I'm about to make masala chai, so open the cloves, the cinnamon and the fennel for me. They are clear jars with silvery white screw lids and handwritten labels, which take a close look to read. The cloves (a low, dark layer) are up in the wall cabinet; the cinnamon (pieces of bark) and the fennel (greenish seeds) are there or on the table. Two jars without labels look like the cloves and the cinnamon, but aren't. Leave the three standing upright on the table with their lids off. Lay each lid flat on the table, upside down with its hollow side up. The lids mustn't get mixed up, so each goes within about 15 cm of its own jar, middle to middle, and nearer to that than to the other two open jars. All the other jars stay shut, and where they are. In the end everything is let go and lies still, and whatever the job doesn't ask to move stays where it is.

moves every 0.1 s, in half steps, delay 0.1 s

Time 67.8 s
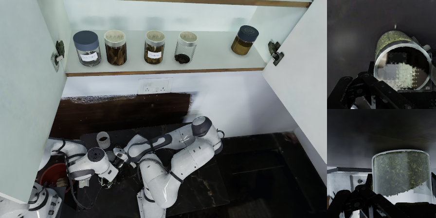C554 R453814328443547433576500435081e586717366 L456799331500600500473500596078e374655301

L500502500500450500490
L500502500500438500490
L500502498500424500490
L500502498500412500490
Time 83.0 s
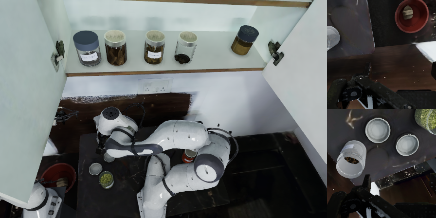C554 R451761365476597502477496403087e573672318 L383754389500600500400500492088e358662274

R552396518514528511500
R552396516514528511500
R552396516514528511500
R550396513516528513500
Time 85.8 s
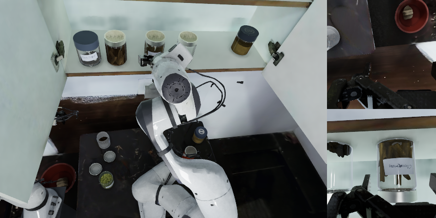C554 R513628402489546588401499488087e563681269 L383754390500600500400500492088e358662274

R494500501
R494498499
hold
hold
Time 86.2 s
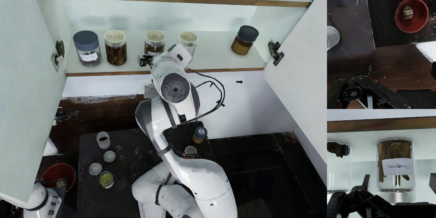C554 R512628402489547588401500488087e563680270 L383754390500600500400500492088e358662274

hold
R494512523
R489524549
R487534569
R492530566
R495526550
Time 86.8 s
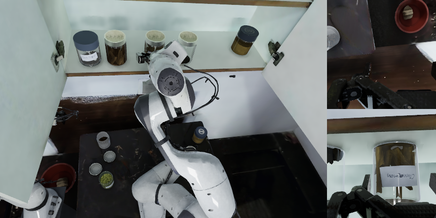C554 R510633412489547588401500488087e562678272 L383754390500600500400500492088e358662274

R496522544
R494516531
R496510524
R498504512
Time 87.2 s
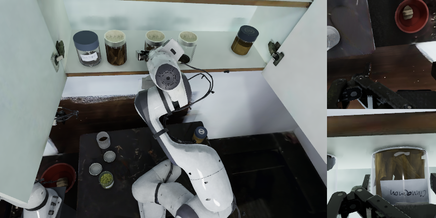C554 R509637420489547588401500488087e561675275 L383754390500600500400500492088e358662274

R501502506
R501502504500500500472
R500502502500500500472
R500500502500500500474
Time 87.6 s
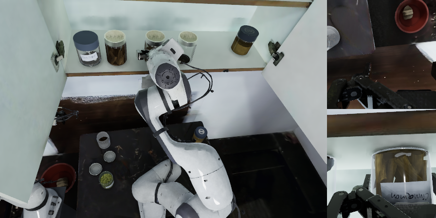C554 R509638421489547588401500488083e561675275 L383754390500600500400500492088e358662274

R500500500500500500479
R500496500500500500479
R500490500500500500479
R500468500
R498450502
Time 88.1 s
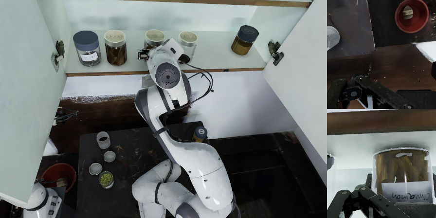C554 R509636421489546588401500488081e561674276 L383754390500600500400500492088e358662274

R498462502
R498488500
hold
hold
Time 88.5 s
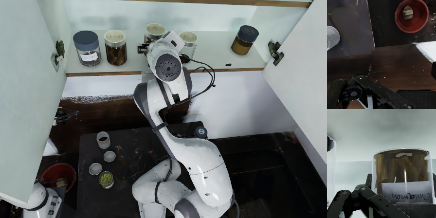C554 R509631421489547588401500488081e559672279 L383754390500600500400500492088e358662274

hold
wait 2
R495496473500496500490
R490492443
R488492423498494500490
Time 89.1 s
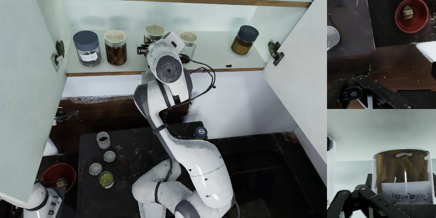C554 R508630418488546588401500486081e560674277 L383754390500600500400500492088e358662274

R485496426498494500490
R483500436500492500490
R484504434500490500490
R484510432500490500490
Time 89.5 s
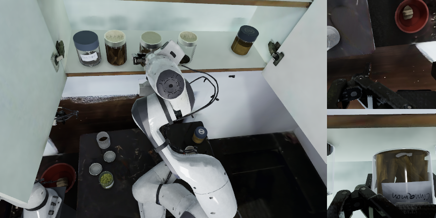C554 R505629403483546587402500481081e564680272 L383754390500600500400500492088e358662274

R482512434498488500490
R479520437498486500490
R479524439500484500490e522540480
R480534443500484500490e528546481
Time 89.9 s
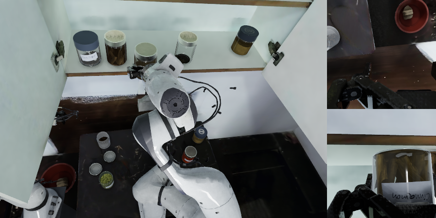C554 R500632390475547585404500472081e569687268 L383754390500600500400500492088e358662274

R477540447500484500490
R473548458500480500490
R474552465500476500490
R474560475500476500490
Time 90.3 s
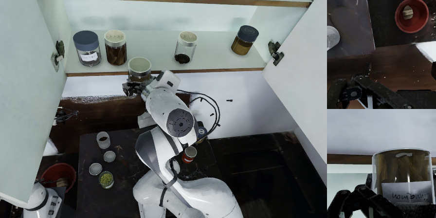C554 R495640379464547581409500459081e576696266 L383754390500600500400500492088e358662274

R475562481500478500490
R473564491500478502490
R474564499500478502490
R475564506500478500490e528538513
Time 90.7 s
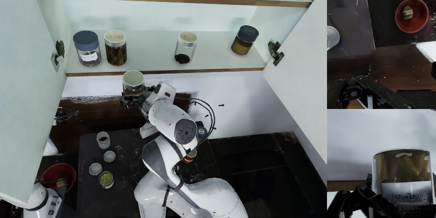C554 R490653376452547574416500445081e585706269 L383754390500600500400500492088e358662274

R474564507500478500490e524536513
R477562514502480502490
R477562516502480502490
R474562520500480500490
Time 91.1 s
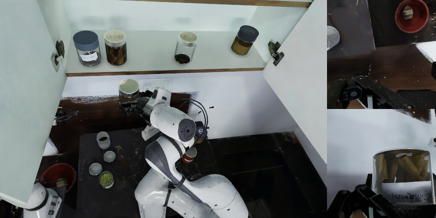C554 R485667378441547566426500433081e590713272 L383754390500600500400500492088e358662274

R474560522500482500490
R475558526500482500490
R475560524502482502490e510508512
R475558526502482502490e508502512 L515502505498516500500
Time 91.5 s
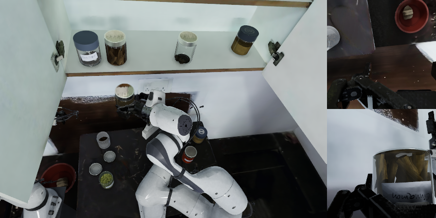C554 R479680382433547557436500423081e595716278 L383754390500600500400500492088e358661275

R475556528502484500490 L531502510498532502500
R474558530500484500490 L536502513498538502500
R472556529500484500490 L530500512498538500500
R470556529500482500490 L523500510498536498500
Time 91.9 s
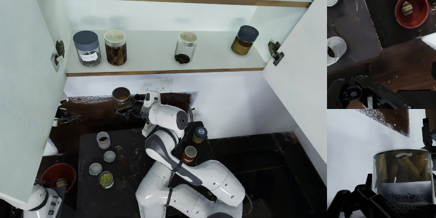C554 R474692388426547548445500416081e597716282 L389754391499600499401499515088e357660279

R472556529500484500490 L523500508498536500500
R472556531500484500490e503468537 L521498508500538500500
R470556529500484500490e503466539 L519498508500538500500
R468556529500486500490 L515498507500536500500
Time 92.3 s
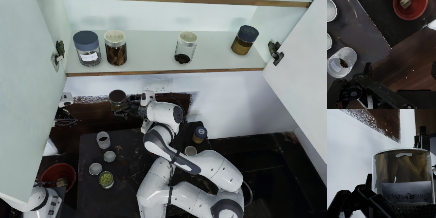C554 R468704393421547539456500410081e599712290 L394754393499600499409500542088e356659283

R467554526500486502490 L515500505498536500500
R465556524500484502490 L515500505498538500500
R467558524500484500490 L513500506500538500500
R467558523500486500490 L513500506500538500500
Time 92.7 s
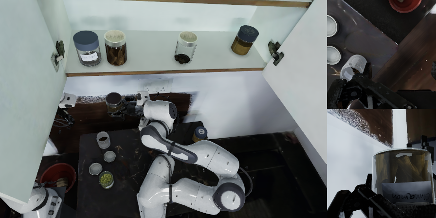C554 R461716398417547530466500406081e599706301 L397754394499600498424501565088e355659286

R467558523502486500490 L513500504500538498500
R466560518502486500490 L511500504500536498500
R466560518500486502490 L511500504500536498500
R467558516500486500490 L513502504500538500500
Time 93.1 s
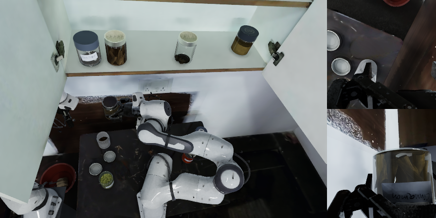C554 R455729401414547522476500403081e599702315 L400754395499600498446501584088e354659289

R467560514500486500490 L511502506500538500500e504498509
R466560510500488500490 L511502506500538498500
R466562508500488500490 L511500504500538498500
R465562504500488500490 L514502503500538498500
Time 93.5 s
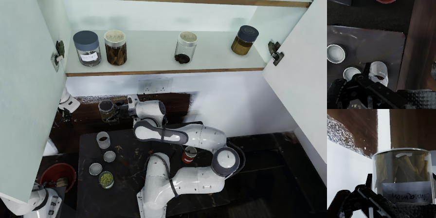C554 R448741403413547513485500401080e597701330 L402754395499600498472501596088e354658291

R467562504500488500490 L513502504500536498500
R467564500502488500490e485522572 L513500504500536498500
R468564498502488500490e483524570 L513500504500538498500
R468564496500488500490 L518498503502538498500
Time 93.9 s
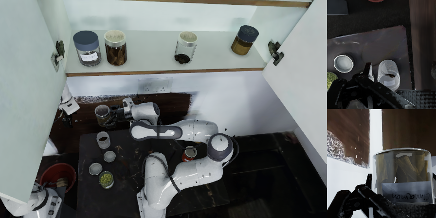C554 R441755403412547505494500400080e593703344 L405755396500600498500502600088e353658293

R469562494500488500490 L517498505500538498500
R469562492500488500490 L517498505500538498500
R469562490500490502490 L519496506500536500500
R463556491500490502490 L522494504502536500500
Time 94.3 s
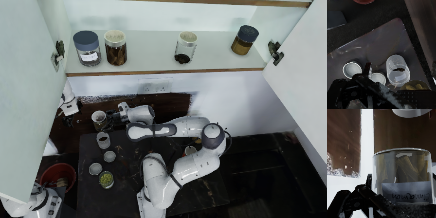C554 R435768400412547497503500400080e589707356 L409754396500600499528501596088e352658295

R457552492502492500490 L524492502502538500500
R470530497 L512496502500522498500
R468518498 L514494503500516500500
R470512499 L518492503500522500500
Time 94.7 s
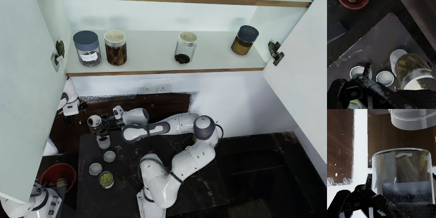C554 R428776399412547494507500400080e582711367 L413753397500600500548500588088e352658298

R462516495500498500490 L524492502500522500500
R468512498 L512496502500512500500
R485508503 L514500501500508498500
R494502501 L520502502500508500500
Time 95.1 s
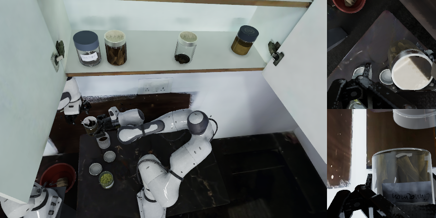C554 R422778398412547493508500400080e576710373 L416752397500600500559500581088e354658299

R490502498 L522504502
R488502498 L518504503500504500500
R488504500 L516500503
R491504502 L514500501500504498500
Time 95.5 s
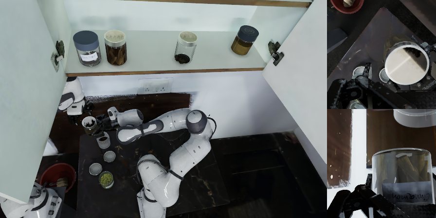C554 R420779398412546493508500400080e575710374 L420752398500600500562500579088e355657301

R492502501 L516502503500506498500
R492502501 L514504503
R496502499 L506502501
hold
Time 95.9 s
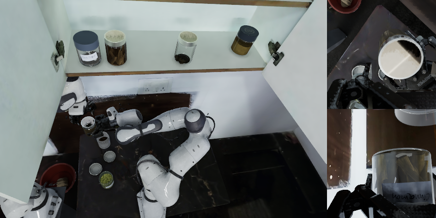C554 R419779398412546493508500400080e573710375 L422753398500600500564500577088e356657302

hold
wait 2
L502520500
L502540502
L501536504
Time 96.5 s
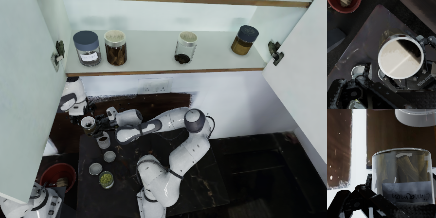C554 R419779398412547493508500400080e573709375 L422755398501600500564500577088e357657302

L501528504
L502522500
L500522500
L502518502
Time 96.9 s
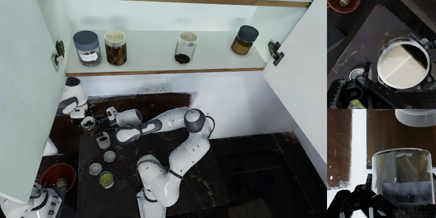C554 R419779398412547493508500400080e573709375 L423761398501600500564500577088e359657304

L502512502
L502512500
L502510500
L500502500500500500472
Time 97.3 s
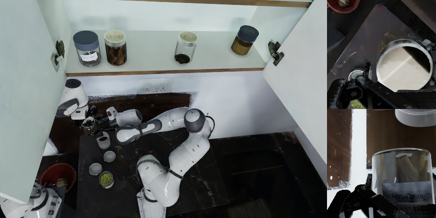C554 R419779398412547493508500400080e573709375 L423763398501600500564500577088e360656305

L500502500500500500472
L500502500500500500475
L498502498500500502483
L498502498500492502483
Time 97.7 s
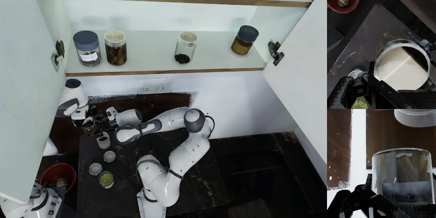C554 R419779398412547493508500400080e573709375 L423763399501600500564499577077e360656305

L498502498500484502483
L498504498498476502490
L498504498498472502490
L498504498498466502490
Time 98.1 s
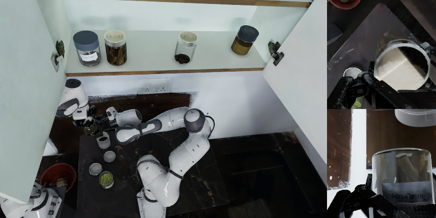C554 R419779398412547493508500400080e573709375 L423763399501600500554499584077e360656304

L498504498500462502490
L499504496500450502490
L499504496500440500490
L501504496500424500490
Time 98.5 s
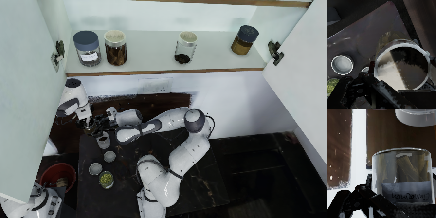C554 R419779398412547493508500400080e573709375 L423763399501600500523500597077e361656304

L501504496498412502490
L499504496498400502490
L500504498498392502490
L498504498500390502490
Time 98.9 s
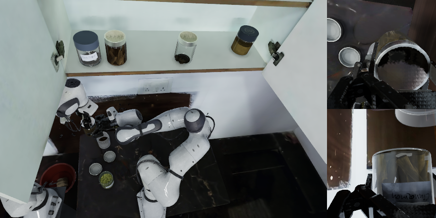C554 R419779398412547493508500400080e573709375 L423763399501600500456501590077e364656303

L500504498500390502490
L500500498500420502490
L500496498500450502490
L500496498500438502490
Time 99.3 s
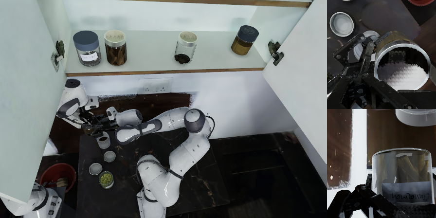C554 R419779398412547493508500400080e573709375 L423763399501600500410500543077e366656301

L498500498500418502490
R496496499 L498494498500436502490
L498486498500458500490
L498486498500478500490
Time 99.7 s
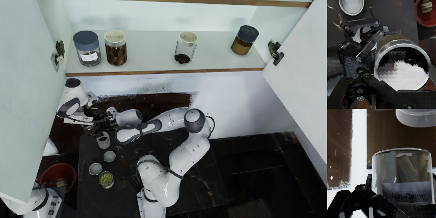C554 R419779398412547493508500400080e573709375 L423761399500600500400500497077e367656300

L499494496
R500504498 L500502498
R500504500
hold
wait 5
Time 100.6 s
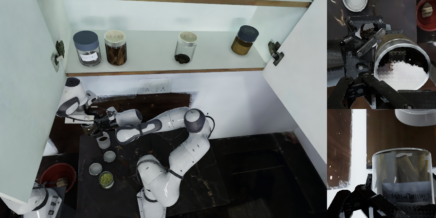C554 R419779398412547493508500400080e573709375 L423760399500600500400500491077e366656299

hold
L500478498
L500456498
R527496509500498500490 L504460499499500492490
R556492518500496500490 L506484499501500486490
R577490524 L508504501501502482490
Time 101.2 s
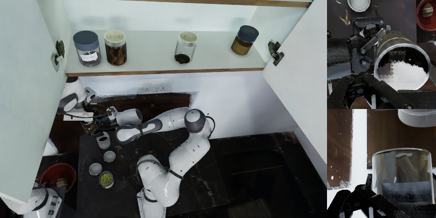C554 R421779399412547493508500400080e575711373 L424754399503600500401503490077e365656297

R578490520500494500490 L510500502501502482490
R563494513 L510494500502500480490
R562498519 L508496501502500480490
R566506518500496500490 L510498500504500480490
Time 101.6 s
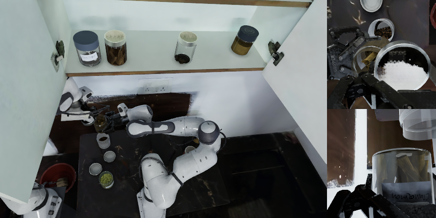C554 R436778405412547491511500401080e590718361 L426754399516599501402516491077e362656296

R569508513 L510496500503500482490
R565516512 L512496500501500482490
R561524509500496500490 L510496500501502482490
R553538501 L509496504502502480490
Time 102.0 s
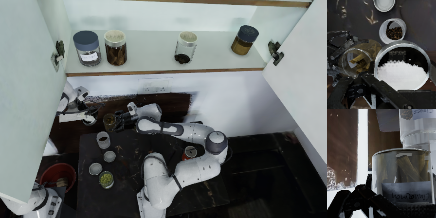C554 R449781408412547489512500401080e598724350 L428753399528596502404528491077e359657294

R548544503 L510498502504500480490
R542552495500496500490 L510498500504500480490
R538554493 L510496500503500482490
R532560492 L510494500501500482490
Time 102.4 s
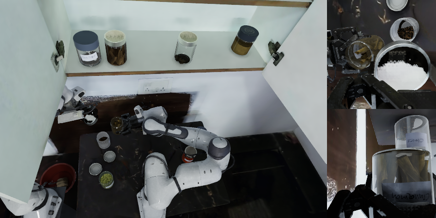C554 R459791409413547487514500401080e601729344 L430752400540592504409540492077e356658294

R528562491502498502490 L510496502501500482490
R525564488 L512498502502500480490
R524564490500496500490e502516498 L510496502504500480490
R514556492e496508509 L510496502504500480490
